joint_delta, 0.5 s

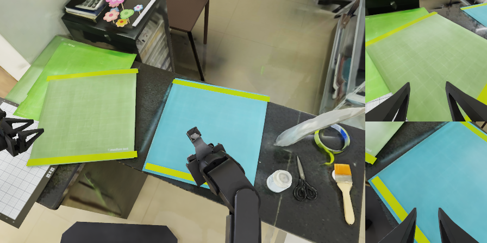R joints 11 48 -13 -96 -50 39 53, 352 -392 90, 53 36 -76, 58 -82 1, 30. L joints 3 -13 -11 105 20 -21 -49, 426 107 87, 69 -49 -53, -57 -82 1, 50. Camera 148 -394 721, 44 7 -90, 5 -100 -5

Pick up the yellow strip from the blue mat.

R474625572628501686499501 L586502417450560418423501
